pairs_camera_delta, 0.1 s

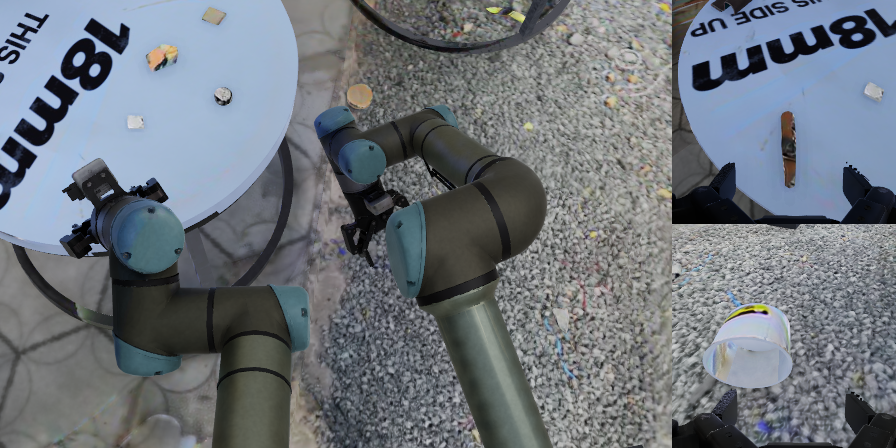R 110 60 1683, 37 81 45, -85 49 -20, 88. L -323 -16 1178, -40 -11 91, 78 -57 27, 88. Camera 1655, 0 -38 -93

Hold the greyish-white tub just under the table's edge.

R: position x=+2 y=+4 z=+1 rotation rx=+0.4 ry=-0.1 rz=+0.0 grip=-40 | L: position x=+0 y=+0 z=+3 rotation rx=-0.3 ry=+0.0 rz=-0.1 grip=-40
